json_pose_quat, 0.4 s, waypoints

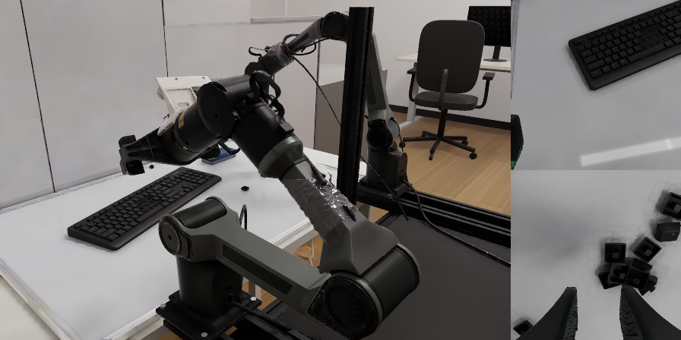R 336 -222 82, -4 5 -100, -42 -91 -3, 25. L 103 291 253, 83 -11 -55, -15 -99 -4, 100. Camera -427 667 480, 61 -70 -36, -75 -66 0
{"right": {"position": [0.336, -0.222, 0.082], "rotation": [0.019, -0.976, 0.216, 0.023], "gripper": 0.025}, "left": {"position": [0.103, 0.291, 0.253], "rotation": [0.017, 0.876, -0.079, 0.475], "gripper": 0.100}}

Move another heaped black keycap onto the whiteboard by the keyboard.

{"right": {"position": [0.356, -0.277, 0.080], "rotation": [0.032, -0.939, 0.338, 0.048], "gripper": 0.024}}
